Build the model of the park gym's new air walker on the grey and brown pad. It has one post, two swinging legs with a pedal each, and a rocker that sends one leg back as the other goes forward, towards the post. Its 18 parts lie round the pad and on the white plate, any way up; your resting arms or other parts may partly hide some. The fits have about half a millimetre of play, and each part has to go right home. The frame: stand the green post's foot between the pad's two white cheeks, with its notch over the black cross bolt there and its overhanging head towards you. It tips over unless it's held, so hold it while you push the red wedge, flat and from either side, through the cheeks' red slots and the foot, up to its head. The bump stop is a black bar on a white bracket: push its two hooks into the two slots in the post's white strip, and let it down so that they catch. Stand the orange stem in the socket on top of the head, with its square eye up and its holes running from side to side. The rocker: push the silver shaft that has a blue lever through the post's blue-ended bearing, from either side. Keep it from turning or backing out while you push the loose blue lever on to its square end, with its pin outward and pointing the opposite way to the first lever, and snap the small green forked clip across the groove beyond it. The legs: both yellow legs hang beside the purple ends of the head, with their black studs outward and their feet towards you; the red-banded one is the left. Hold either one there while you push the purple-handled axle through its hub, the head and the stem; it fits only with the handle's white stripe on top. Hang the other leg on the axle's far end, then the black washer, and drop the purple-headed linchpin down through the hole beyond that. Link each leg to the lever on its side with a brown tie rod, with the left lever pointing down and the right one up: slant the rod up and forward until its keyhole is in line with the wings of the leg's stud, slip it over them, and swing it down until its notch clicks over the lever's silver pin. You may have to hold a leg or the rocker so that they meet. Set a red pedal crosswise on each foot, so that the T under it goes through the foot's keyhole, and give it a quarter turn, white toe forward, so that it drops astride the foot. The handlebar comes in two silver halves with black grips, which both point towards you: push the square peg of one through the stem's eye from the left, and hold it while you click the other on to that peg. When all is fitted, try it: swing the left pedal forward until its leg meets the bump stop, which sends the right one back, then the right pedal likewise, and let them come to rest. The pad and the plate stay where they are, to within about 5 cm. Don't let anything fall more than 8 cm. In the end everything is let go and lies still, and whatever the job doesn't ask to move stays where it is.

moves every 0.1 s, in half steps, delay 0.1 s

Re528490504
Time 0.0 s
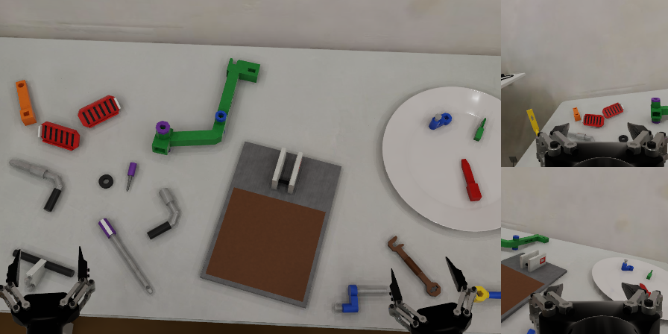C565 R572739320485530594597485520090e583689159 L426726319483524595598518513090e425686163

Re557480508
R496502498e571474513
R494502498e571472517
R494502498e572470521
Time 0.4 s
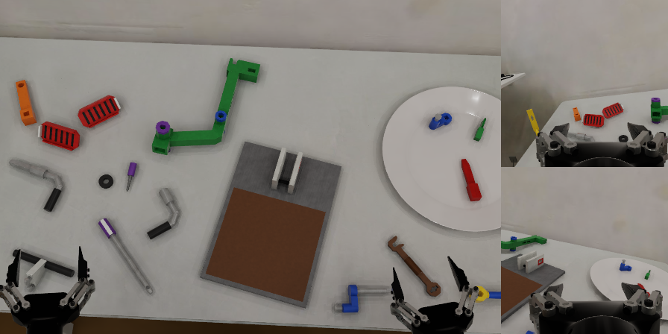C565 R572738320487529595597485518090e592686161 L426726319483524595598518513090e425686163

R494502498e570470525
R498502498e574466529
Re579462537
R500504498e581460541
